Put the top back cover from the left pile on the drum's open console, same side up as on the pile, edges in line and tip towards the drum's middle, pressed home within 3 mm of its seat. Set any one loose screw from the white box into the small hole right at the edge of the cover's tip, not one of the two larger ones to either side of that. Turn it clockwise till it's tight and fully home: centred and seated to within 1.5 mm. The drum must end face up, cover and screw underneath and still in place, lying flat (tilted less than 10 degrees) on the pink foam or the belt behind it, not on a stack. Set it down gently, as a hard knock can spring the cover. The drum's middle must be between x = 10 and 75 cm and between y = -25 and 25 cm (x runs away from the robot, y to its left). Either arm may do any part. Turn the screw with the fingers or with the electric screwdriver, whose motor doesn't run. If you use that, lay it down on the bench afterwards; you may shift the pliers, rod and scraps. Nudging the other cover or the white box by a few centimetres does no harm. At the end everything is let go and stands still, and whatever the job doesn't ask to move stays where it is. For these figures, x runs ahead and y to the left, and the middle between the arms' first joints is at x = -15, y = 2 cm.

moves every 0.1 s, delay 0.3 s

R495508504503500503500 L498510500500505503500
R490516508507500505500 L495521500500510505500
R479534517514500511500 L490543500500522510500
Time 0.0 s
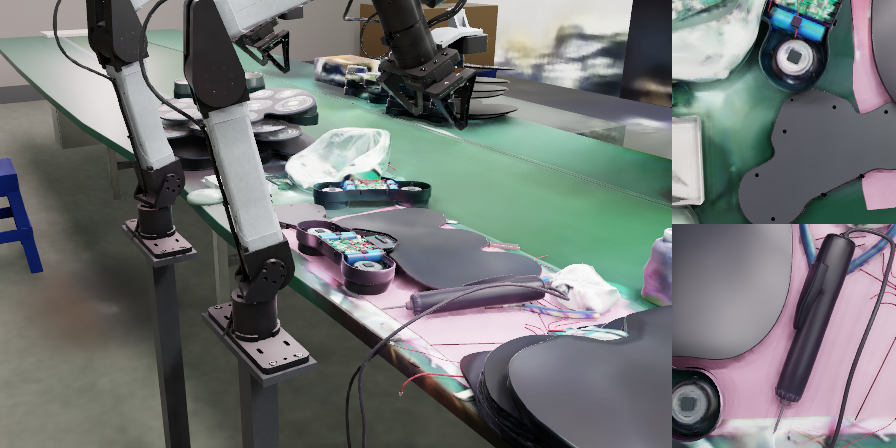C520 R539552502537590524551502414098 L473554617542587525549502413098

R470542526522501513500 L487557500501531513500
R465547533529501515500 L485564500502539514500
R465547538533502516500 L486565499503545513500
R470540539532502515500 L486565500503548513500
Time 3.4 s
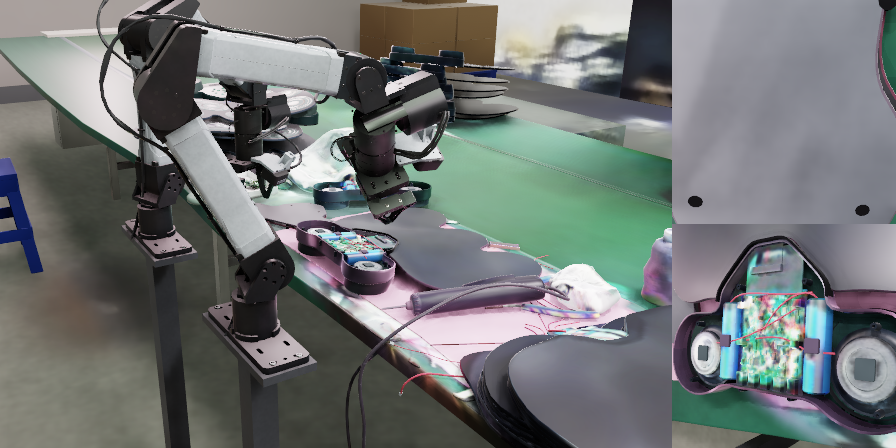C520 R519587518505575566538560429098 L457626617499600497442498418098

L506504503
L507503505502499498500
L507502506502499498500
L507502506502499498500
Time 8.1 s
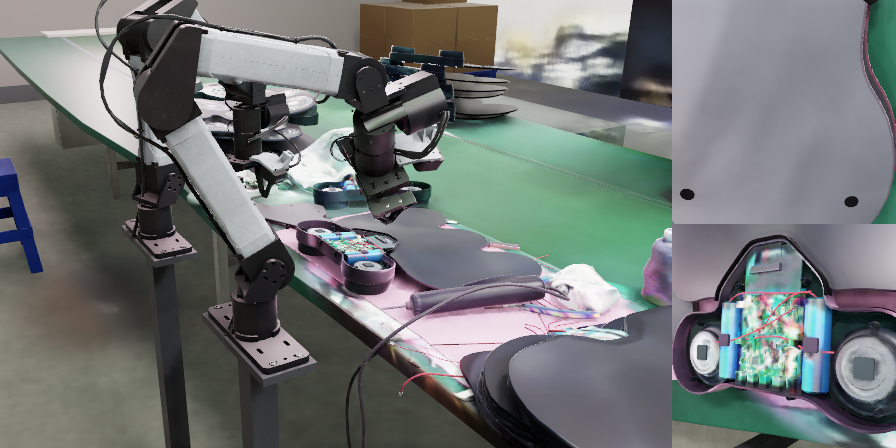C520 R519587518505575565538559429098 L457625617500600498442498419098

L505507499
L505509499
L504511499
L503511499
L503512498
L502511497
L501512496
L500511496
L500511496
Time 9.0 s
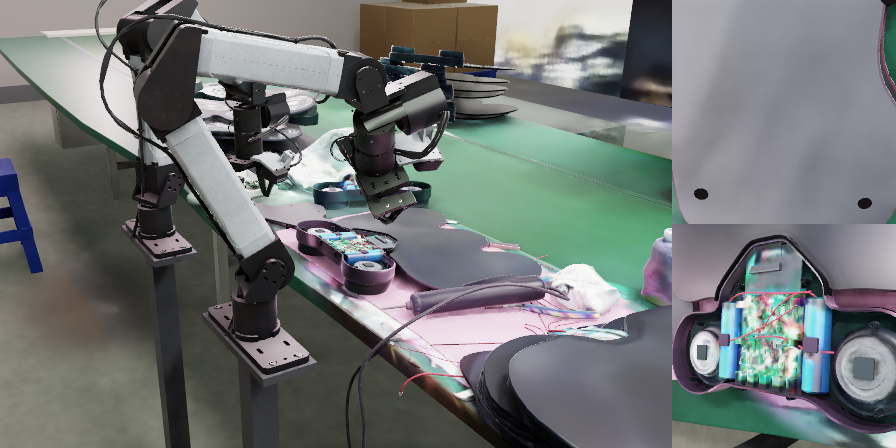C520 R519587518505575565538559429098 L457625618501600499442500419098

L500510496
L500508496
L501504498
hold
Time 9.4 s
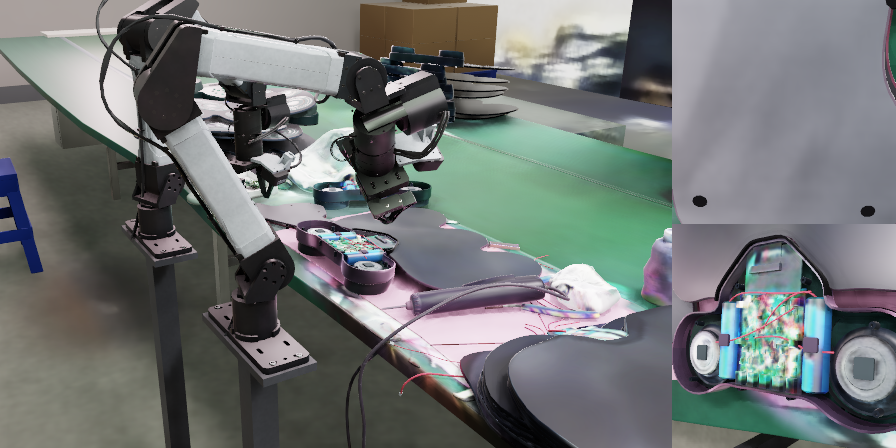C520 R519587518505575565538559429098 L457627617501600499442499418098

hold
hold
hold
L499501500
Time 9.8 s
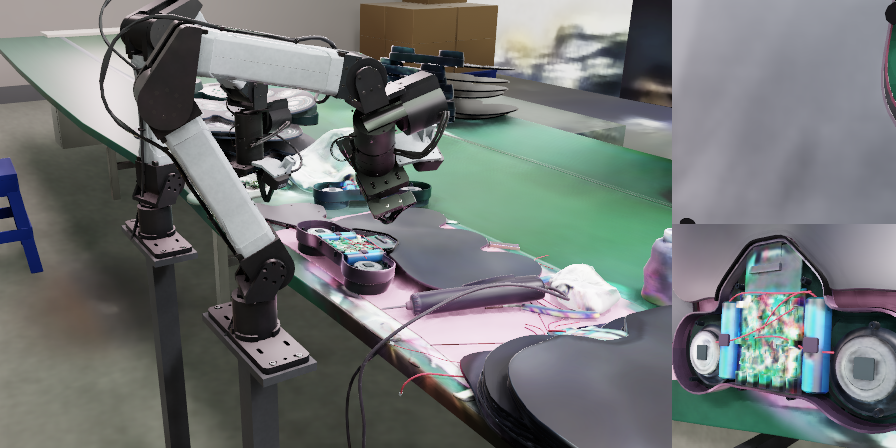C520 R519587518505575565538559429098 L458628617500600498443499418098

L500503500
L500504500
L500504500
L499503500
L500502500
hold
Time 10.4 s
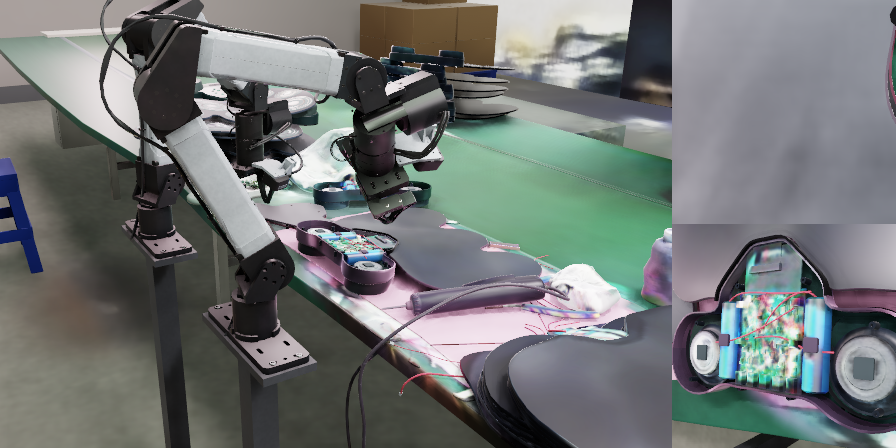C520 R519587518505575565538559429098 L458629617500600498443498418098

hold
hold
hold
L499501500500500500471
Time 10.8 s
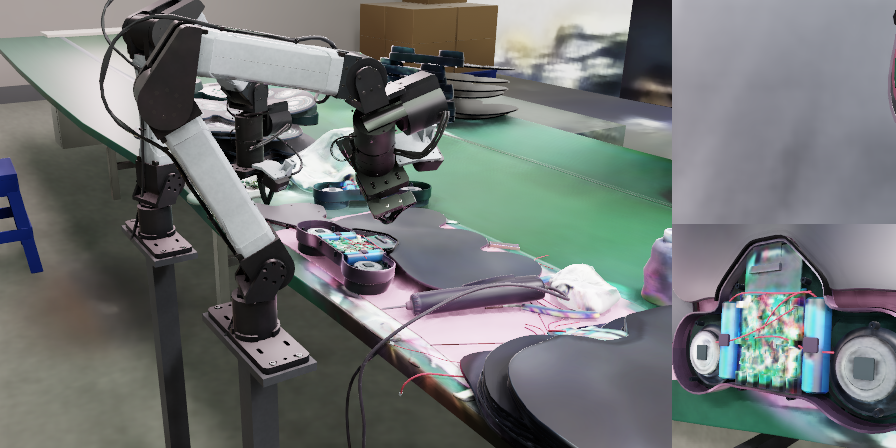C520 R519587518505575565538559429098 L458629617500600498443498418098

L500501500500500500471
L499501500500500500480
L499500500500500500480
L499500500500500500480
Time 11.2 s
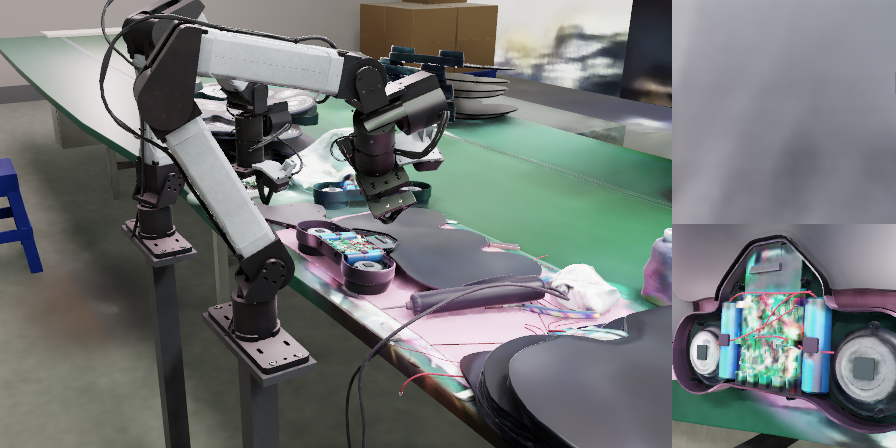C520 R519587518505575565538559429098 L458629617500600498443499418090

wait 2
L497498500
L494496501
L487493502
L480490503
L481477503
L486463501
L505450493
L520440491501502499490
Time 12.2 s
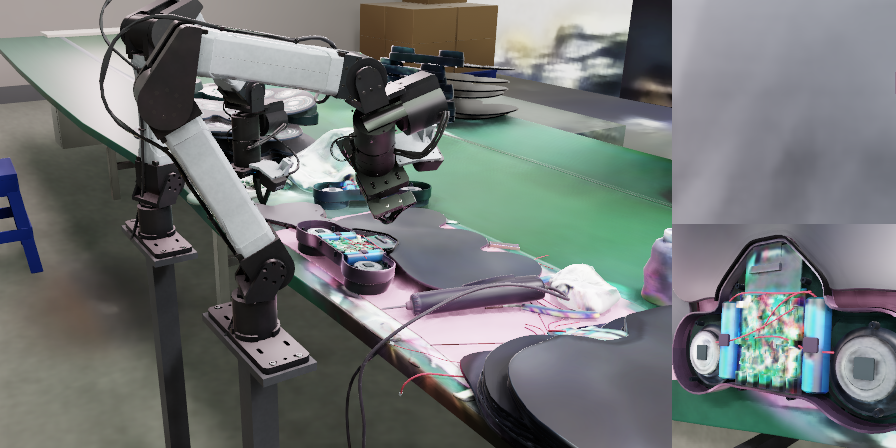C520 R519587518505575565538559429098 L455629618500600498444498417090

L533447474501506499490
L539459456499509501490
L539475441497512503490
L539482440497512503490
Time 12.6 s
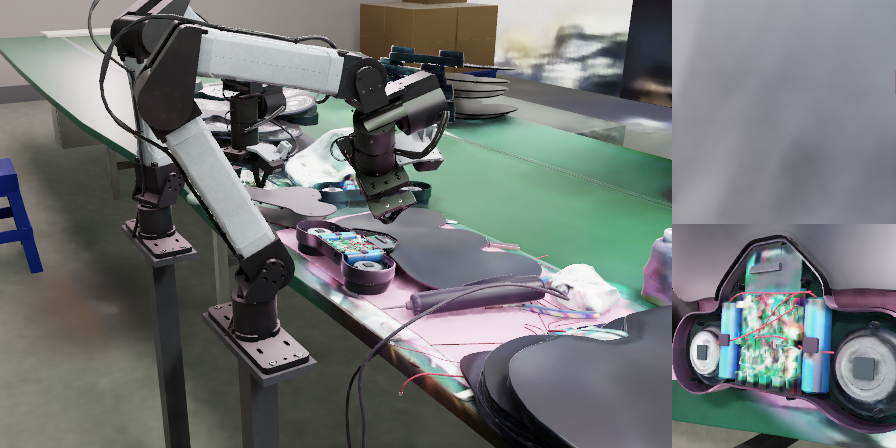C520 R519587518505575565538559429098 L459616617500600500440500420090

L540487442497511502490
L542491443497511502490
L544493443497511503490
L545493442496512502490
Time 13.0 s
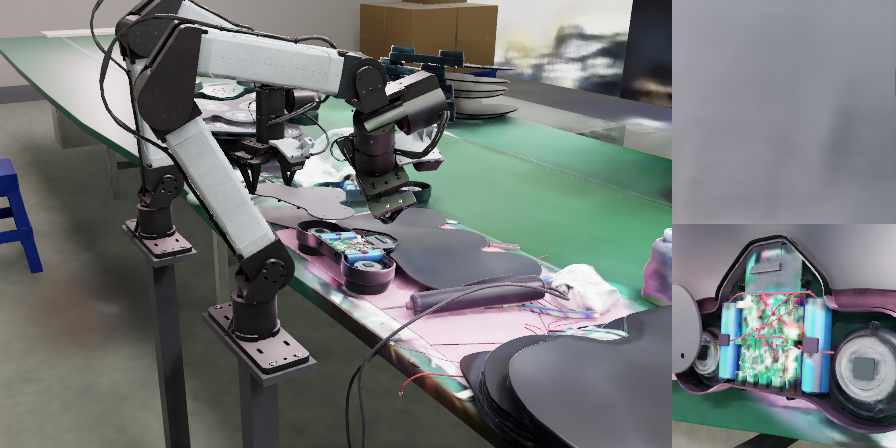C520 R519587518505575565538559429098 L471613599497600498426496433090

L541492448496510501490
L535493453496508501490
L525496463496505501490
L520499469496502501490
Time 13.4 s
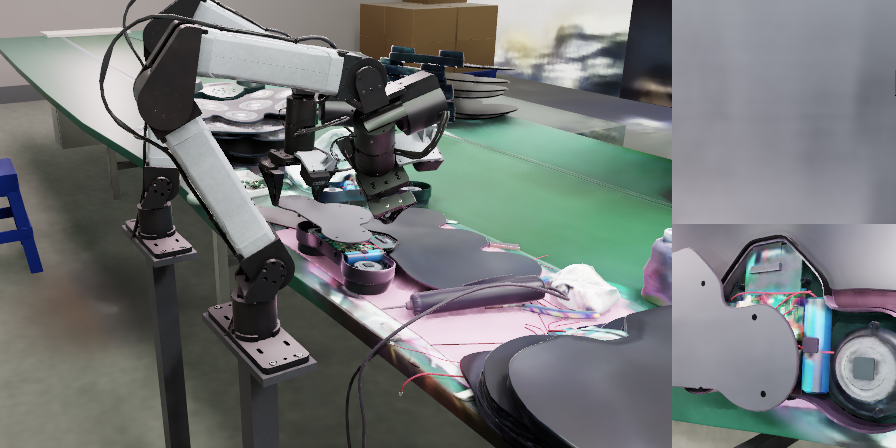C520 R519587518505575565538559429098 L485614580493600499415493448090

L513501476496500501490
L513502480496498500490
L511498485496498499490
L511495489496498497490
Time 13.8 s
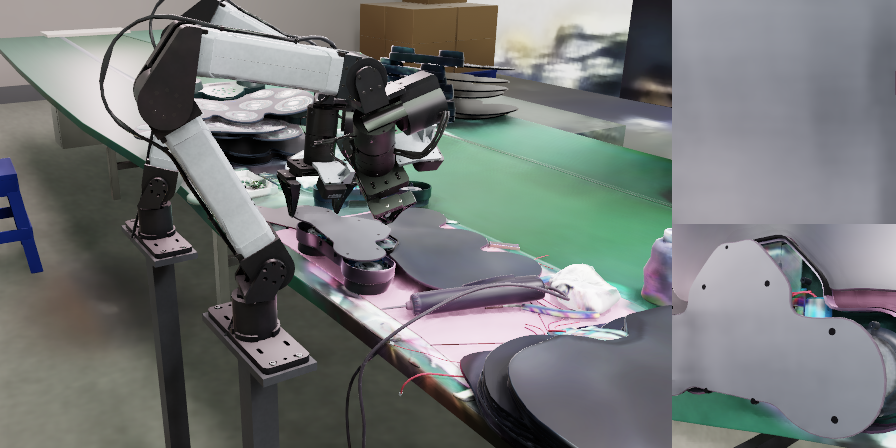C520 R519587518505575565538559429098 L493616569490599499411490456090

L511493490496498497490
L511493490496498497490
L511493490496499497490
L511493490496499496490
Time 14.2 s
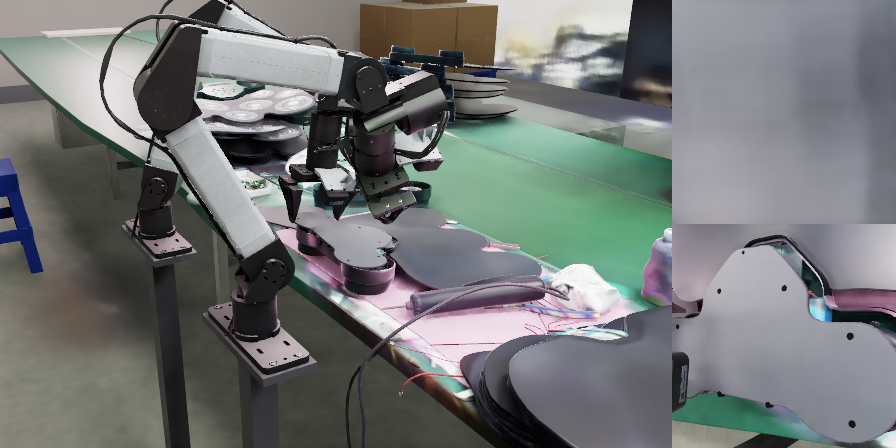C520 R519587518505575565538559429098 L492617568488599499411489455090

L511494490496500496490
L509496491496500497490
L509496491496501497490
L508496492496501496490
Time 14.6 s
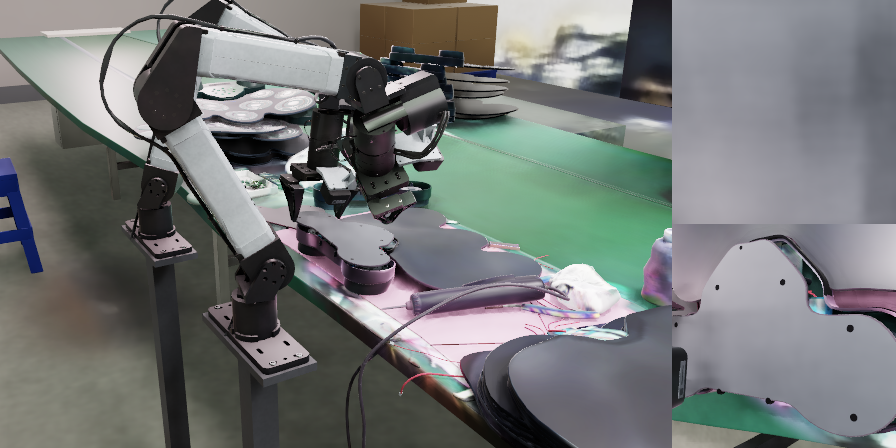C520 R519587518505575565538559429098 L493617568488599499412489453090

L507497492496501496490
L507497493496501496490
L507497493496500496490
L505494496496500497490
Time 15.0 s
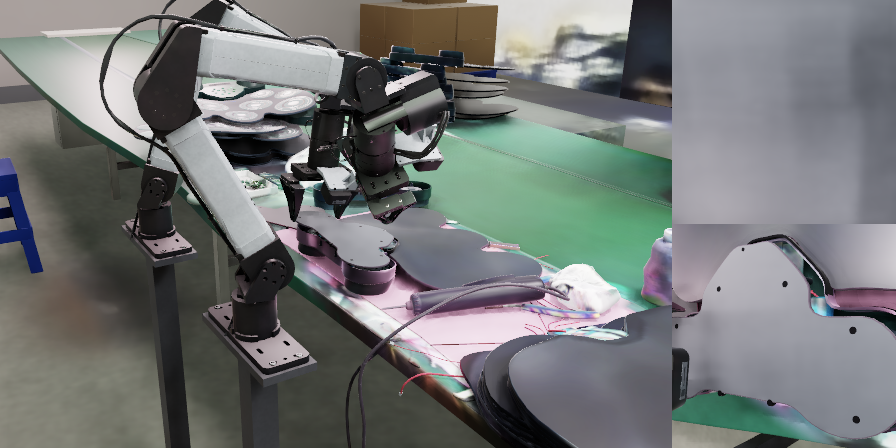C520 R519587518505575565538559429098 L493617567487599499412488454090

L503490499496500497490
L504491499497500497490
L500495501
L492498508504500503490
L490500511506500504490
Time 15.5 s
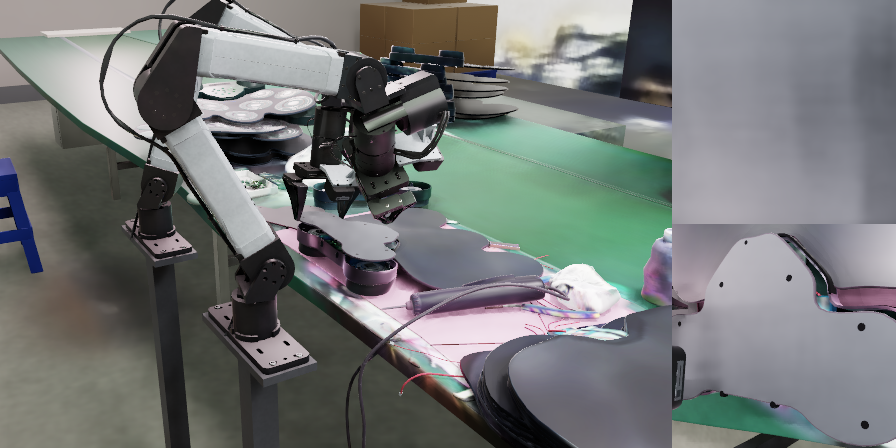C520 R519587518505575565538559429098 L496615564491599493412489454090

L489503514507499504490
L488506516508499505490
L487508516508499505490
L486508517508499506490
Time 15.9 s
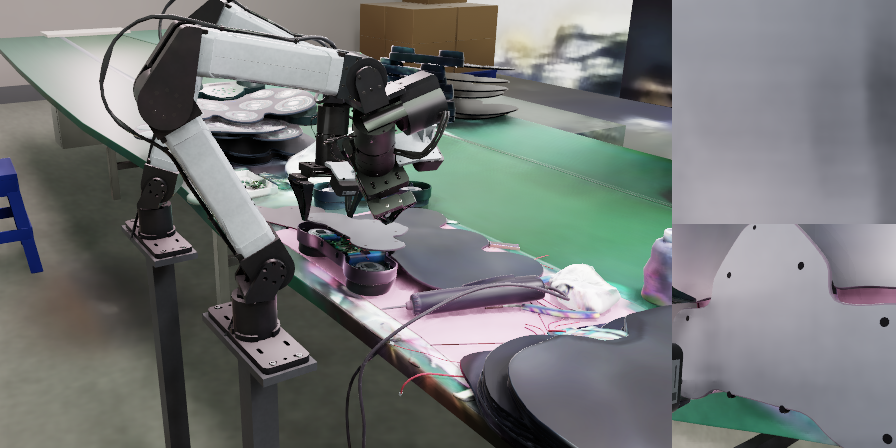C520 R519587518505575565538559429098 L499614561495599488411490455090

L485508518508499506490
L484508518508499507490
L483508518508499507490
L483508518508498507490
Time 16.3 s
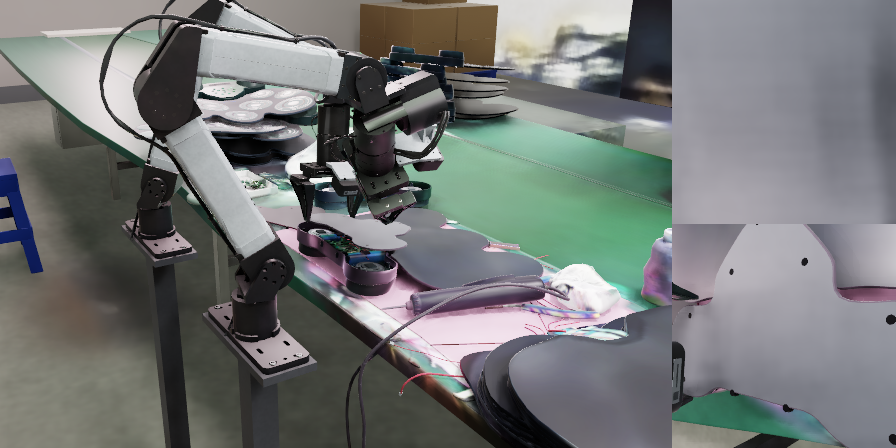C520 R519587518505575565538559429098 L500614560496599488411491456090

L483508518508499507490
L483508518508499507490
L484507516508499507490
L487505514507499506490
L491503510505499504490
L494502507503499503490
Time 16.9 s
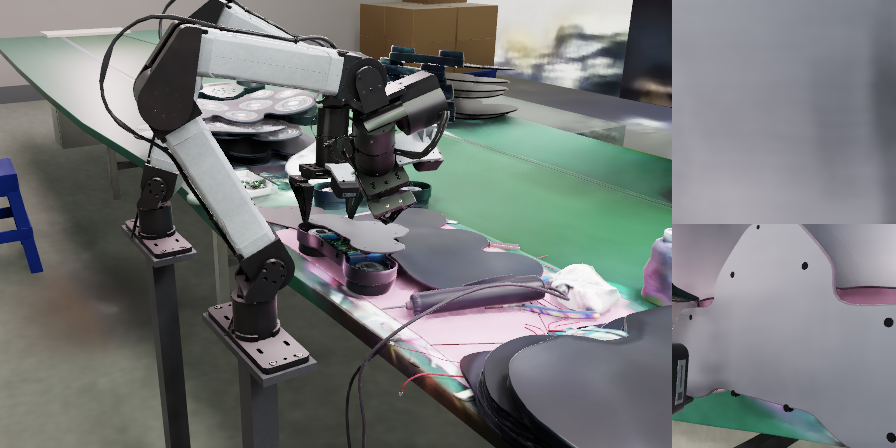C520 R519587518505575565538559429098 L498615561494599490411490456090

L497501504
L499500502
hold
hold
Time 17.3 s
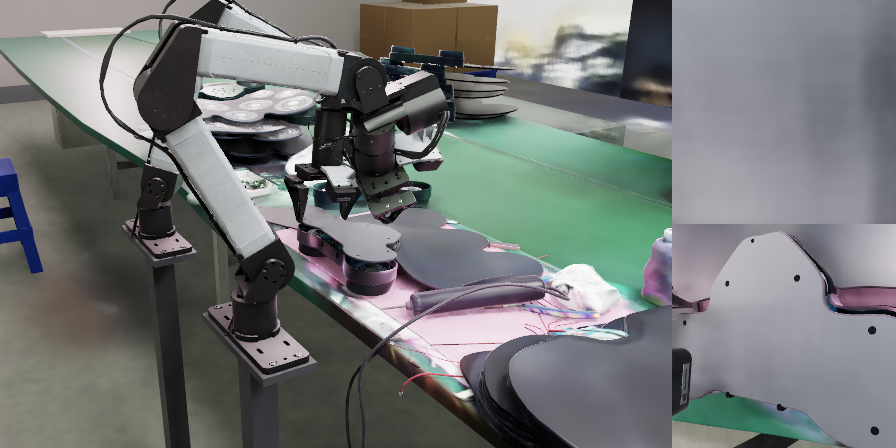C520 R519587518505575565538559429098 L496616564490599495411489455090

hold
L502500499
L502500499
L502499499
L502499499
L502499499
L502499499
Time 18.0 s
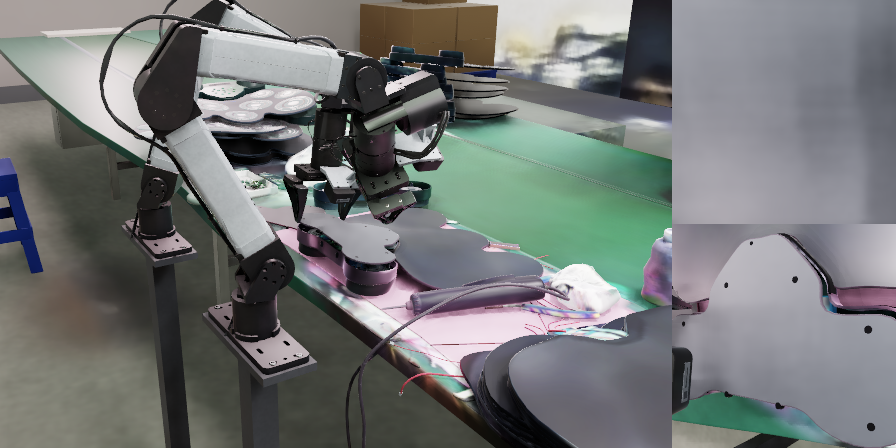C520 R519587518505575565538559429098 L495616564489599495412488454090

L502499499
L502499499
L502499499
L501500501
L499502504500499500490
L499503503
L499504502
L499504500
L499504500
L499504500
L499504500
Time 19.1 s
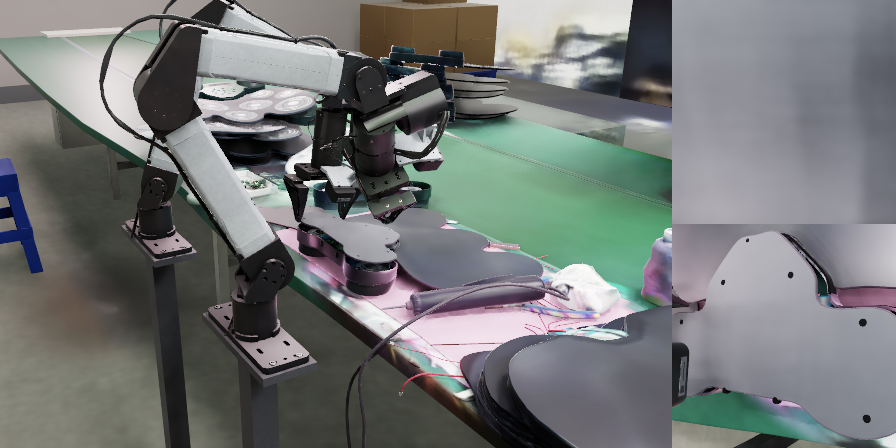C520 R519587518505575565538559429098 L495616565489599495412488453090

L499504500
L499504500
L500503500
hold
L498501500
L498501500
L498500500
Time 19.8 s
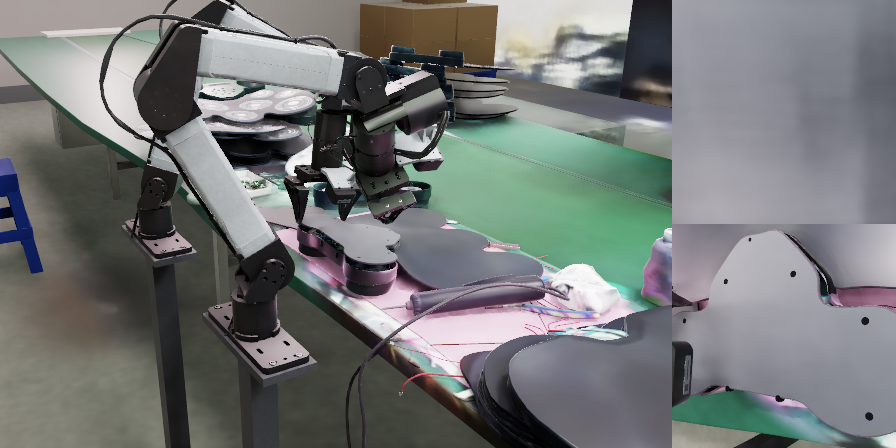C520 R519587518505575565538559429098 L496617565490599495412489453090

L498500500
L498500500
L498500500
L498500500
L498500500
L498500500
L498500500
L498500500
L498500500
L498500500
L498500500
L498500500
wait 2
L498499500
L497498500
L497499500
L498500501
L498500501
hold
L498500501
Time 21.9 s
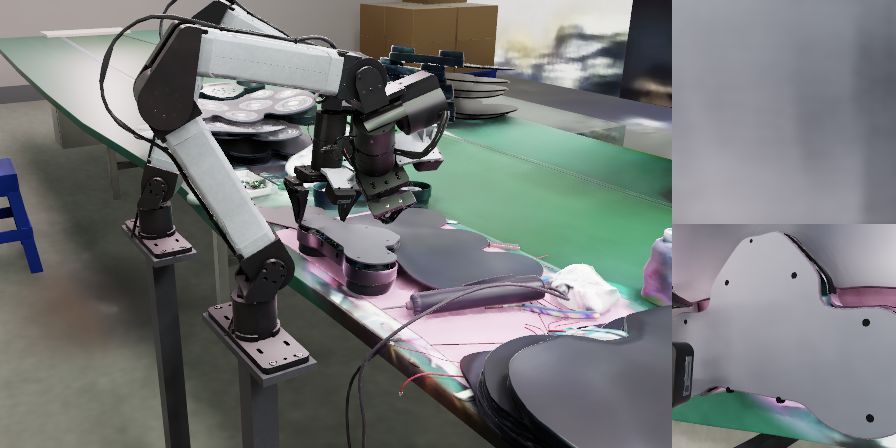C520 R519587518505575565538559429098 L495617565490599494412488453090

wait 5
L500498502
L500497503502501500490
L500499503
L500500503
L500500503
L500500503
L500500503
L500500503
L500500503
L500500503
L500500502
L500500502
L500500502
L500500502
L499500502
L499500502
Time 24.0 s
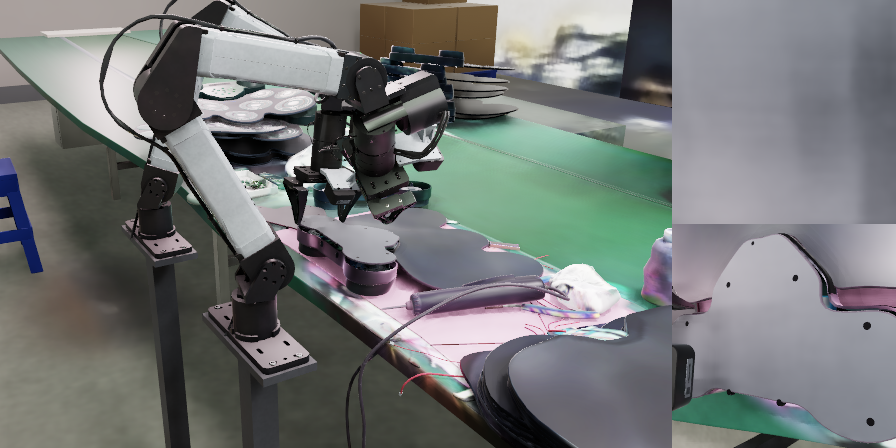C520 R519587518505575565538559429098 L495617565490599494412488454090

L499500502
L499500502
L499500502
L499500502
L499498502
L498497502
L499498502
L499500502
L499500502
L498500502
L499499502
L499499502
L499500502
L499500502
L499500502
L499500502
L499498502
L499497502502499501490
L499498502
L499500502
L499500502
L498500502
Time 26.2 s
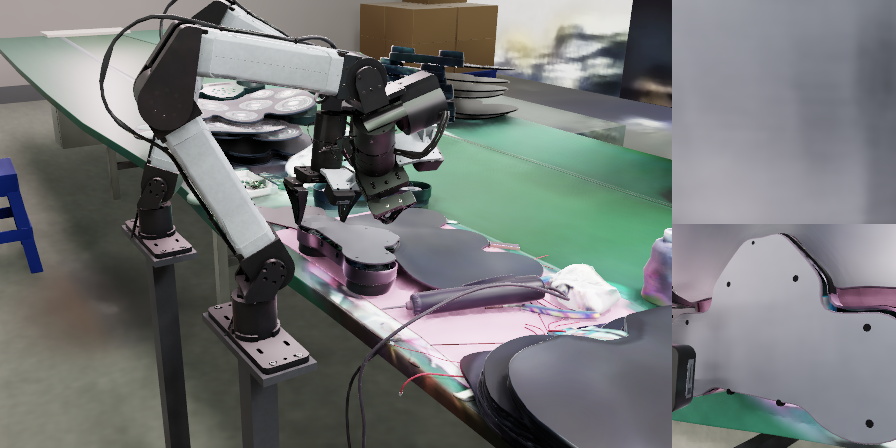C520 R519587518505575565538559429098 L495617565490599495412489455090

L498500502
L498500502
L498500502
L499499502
L498500502
L499500502
L498498501
L498497501
L498498502
L498499501
L498499501
L498499501
L498499502
L498499501
L498499501
L498499501
L498499501
L498499501
L498498501
L498497501
L498498501
L498499501
L498499501
L498499501
L498499501
L498499501
L498499501
L498499501
L498499501
L498499501
L499498499502498502490
L500497496502497502490
L501496495501497502490
L500496495500497502490
L500498496499497502490
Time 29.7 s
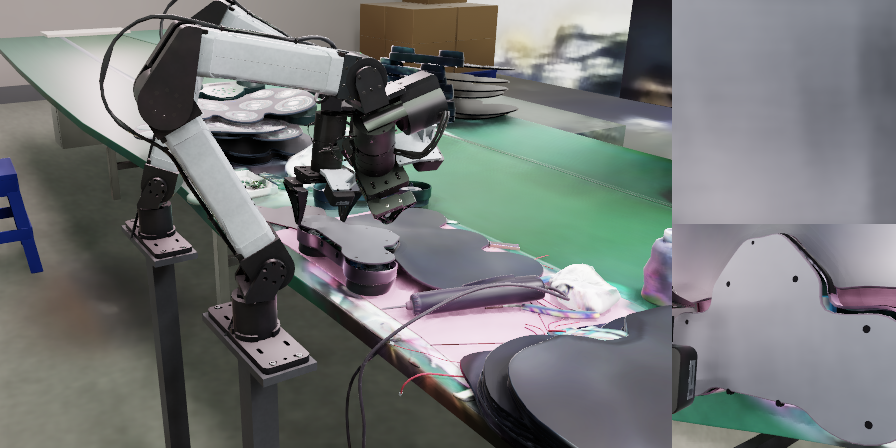C520 R519587518505575565537559429098 L495617565490599497411490455090

L500499496499497501490
L500500497499497501490
L500500497498497501490
L500500497498497501490
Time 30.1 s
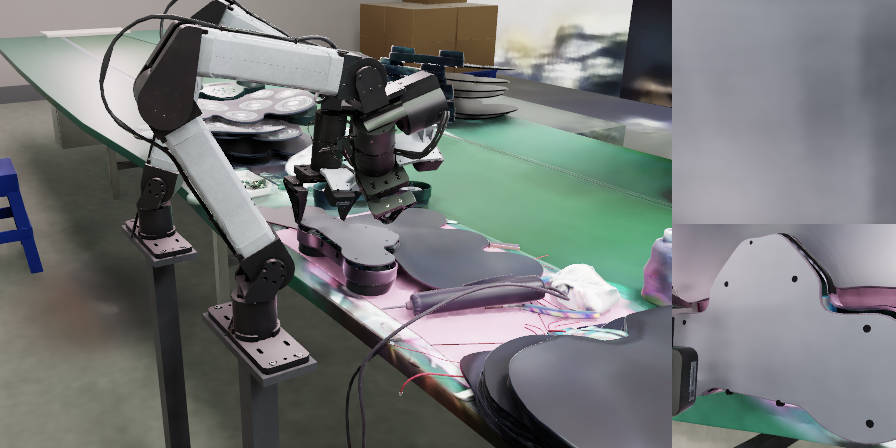C520 R519587518505575565537559429098 L495617565490599499412490454090

L500500497498497501490
L500500497498497501490
L500500497498497501490
L500500497498498501490
L500500497
L500500497
L500500497
L501500497
L501500498
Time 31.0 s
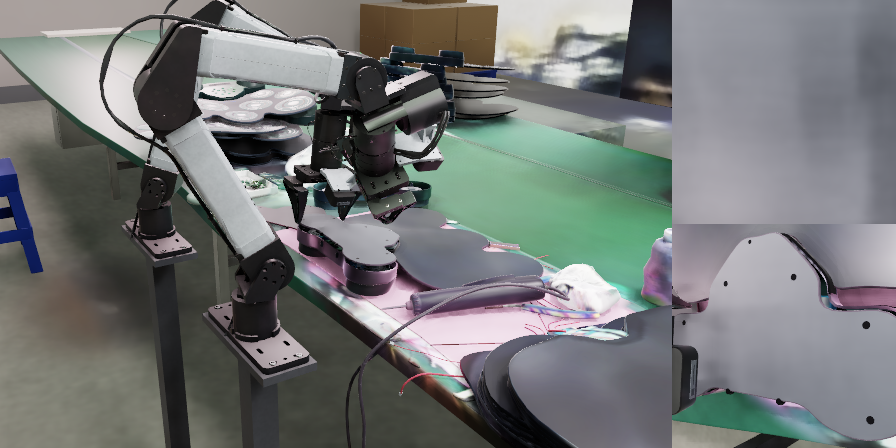C520 R519587518505575565537559429098 L495617565489599499412490453090

L501500498
L501500498
L501500498
L502500498
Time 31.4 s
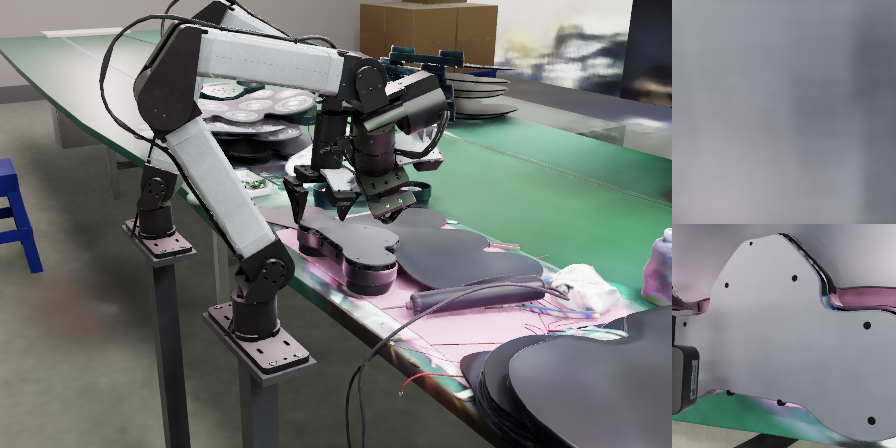C520 R519587518505575565537559429098 L495617565488599498413489453090

L501500498
L501500499
L501500499
L501500499
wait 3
L502500499
L502501498
L502502498
L502503498
L502504498
L502505498
L502507498
L502508498
L502508499
L501508499
L500508499
L500508499
L501507499
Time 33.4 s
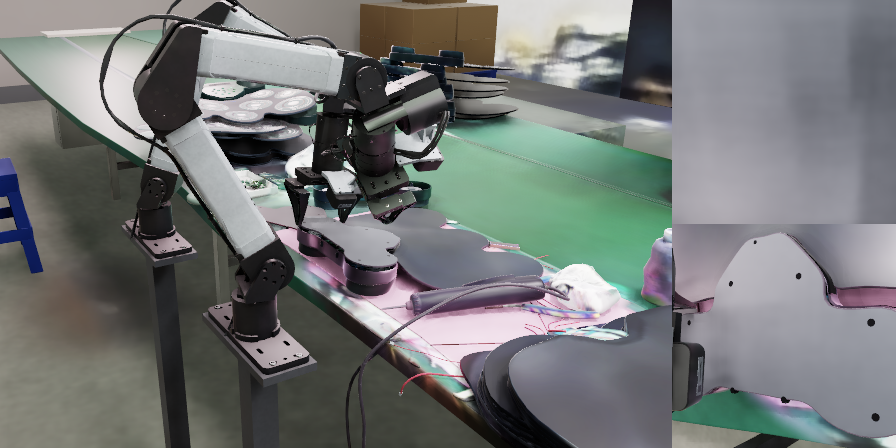C520 R519587518505575565537559429098 L495618565488599498413489452090

L501507499
L500506499
L500506499
L500506499
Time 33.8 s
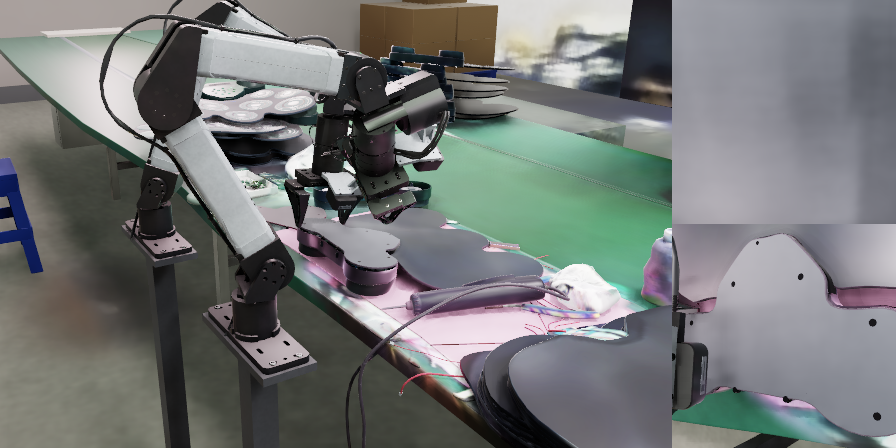C520 R519587518505575565537559429098 L495618564488599498413489452090

L500504499
L500503499
L500503499
L500501500500500500514
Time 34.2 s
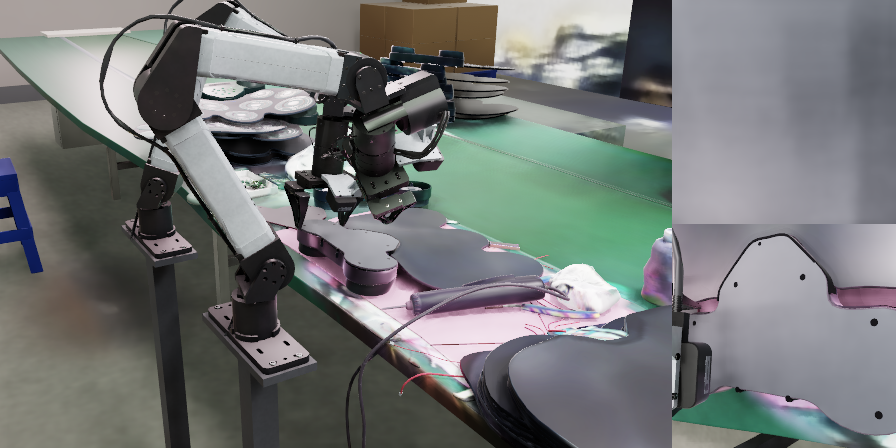C520 R519587518505575565537559429098 L495619564488599497413489452090

L500500500500500500510
L500499500500500500508
L503497500
L504491500
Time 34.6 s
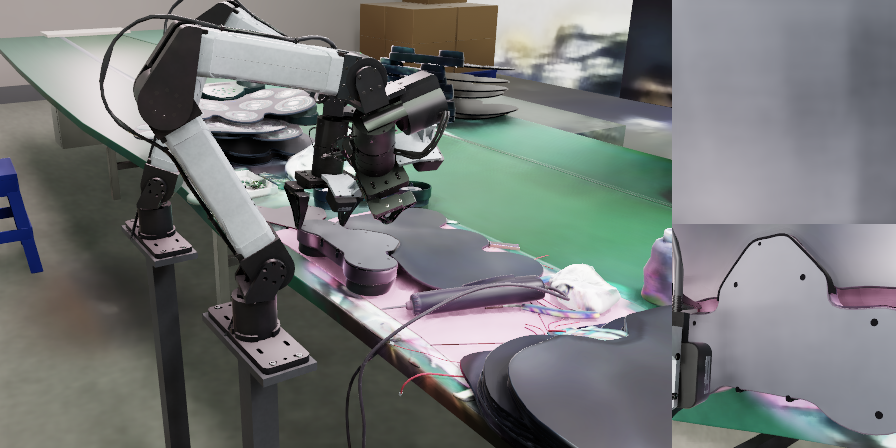C520 R519587518505575565537559429098 L495620564488599498413488452094

L504485499
L505474499
L506464500
L501463508500495496500
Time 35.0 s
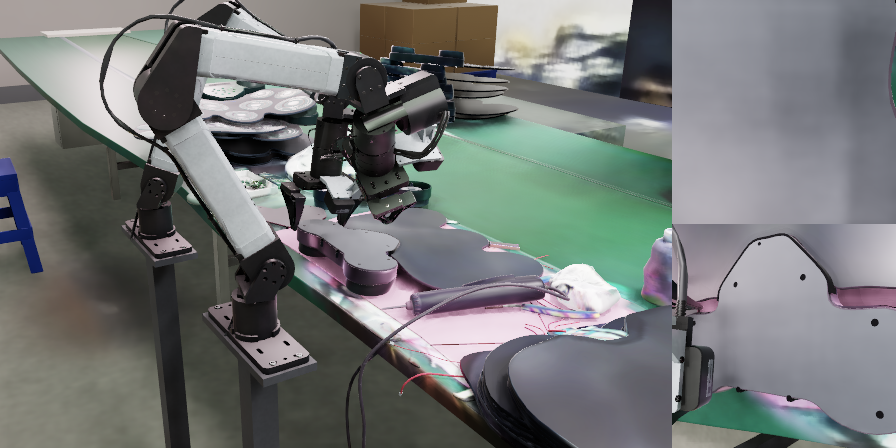C520 R519587518505575565537559429098 L494620565486599498413487452098

L496467516500491494500
L483466536500480491495
L474461551500471488495
L465461564501463487483
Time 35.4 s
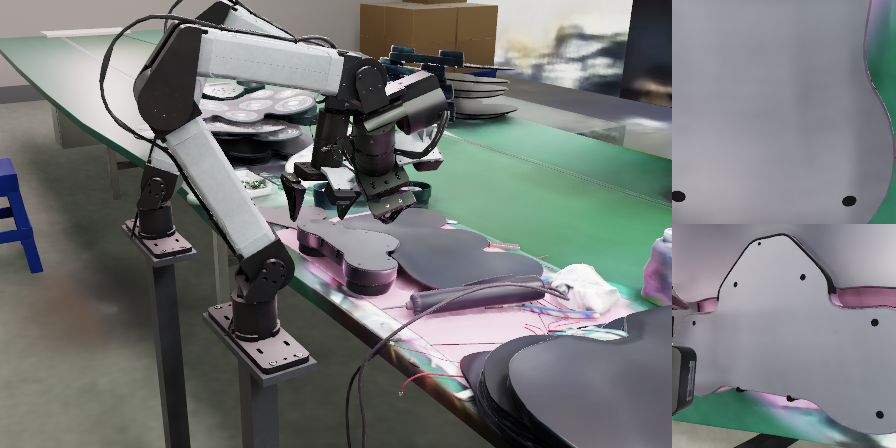C520 R519587518505575565537559429098 L493615566484599498414485451098

L464464568502460486486
L462475569503460487470
L461483570504460488477
L462488571506461488464
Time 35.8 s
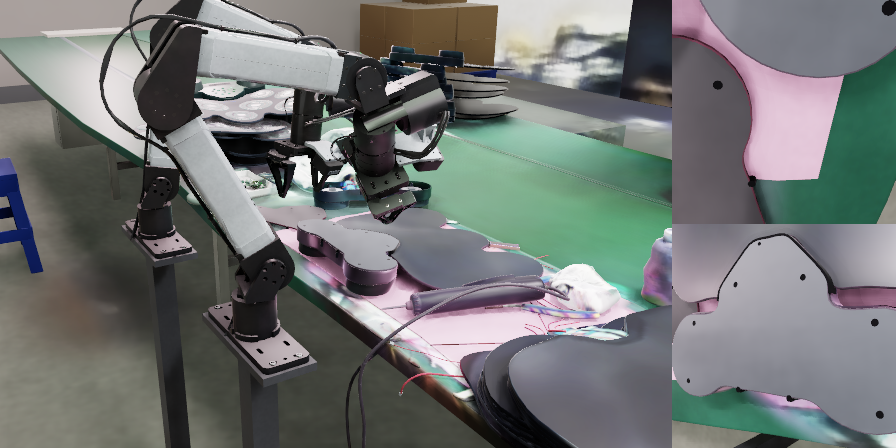C520 R519587518505575565537559429098 L483608584491600495432491427083

L465489573508462487476
L469492576511463486473
L471494579513464486484
L471500581514465487489
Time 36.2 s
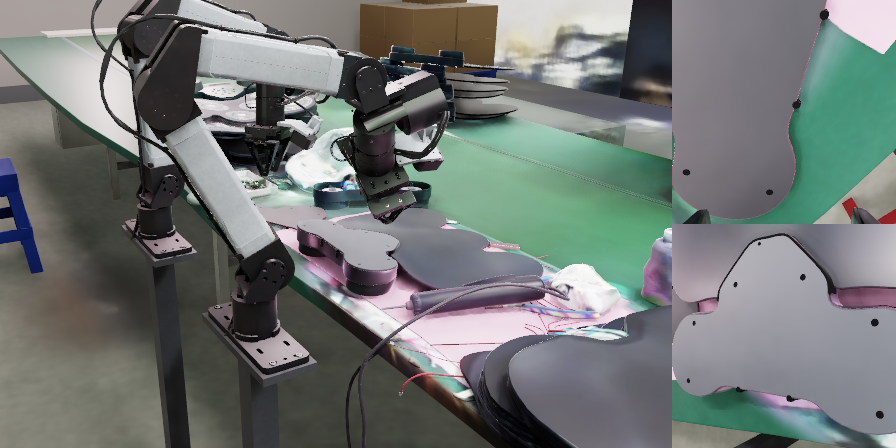C520 R519587518505575565537559429098 L466605607497600494472494404040

L472506584515466489500
L473513585515468491500
L475513588516469491500
L481508582517474492500
